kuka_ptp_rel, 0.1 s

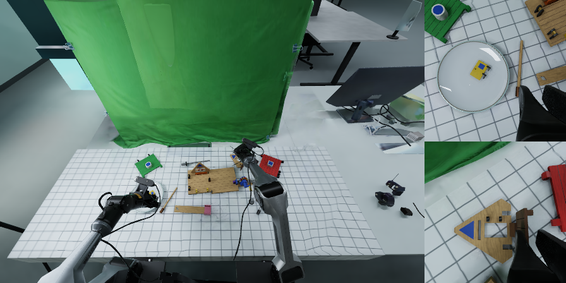R joints 17 132 -108 -32 48 64, 533 -222 63, 41 -28 -87, -54 -84 1, 20. L joints -6 63 -38 -8 40 17, 257 242 140, 46 -16 -87, -32 -95 1, 23. Camera -58 -43 899, 65 2 -76, 2 -100 -1

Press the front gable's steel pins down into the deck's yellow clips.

R: PTP_REL {A1 -0.14, A2 0.37, A3 -0.07, A4 -0.06, A5 -0.35, A6 0.04}
L: GRIP(23.3)
